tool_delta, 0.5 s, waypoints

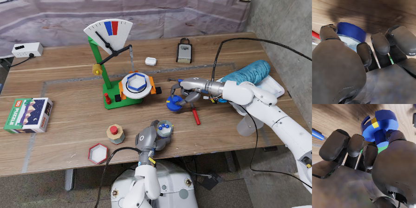R 87 708 431, -50 84 -22, 41 0 -91, 23, tips -43 -148 235, -42 -181 236, -14 -136 142, 7 -136 145, 23 -142 130. L 34 773 305, 53 74 41, -61 0 79, 62, tips -43 129 233, -44 207 234, -12 139 144, 10 141 147, 28 145 133. Camera 788, 0 86 50, 100 0 0

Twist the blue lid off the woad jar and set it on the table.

R494487534502499502477t500500500i500500500m500500500l500500500 L500500500500500500457i500500500
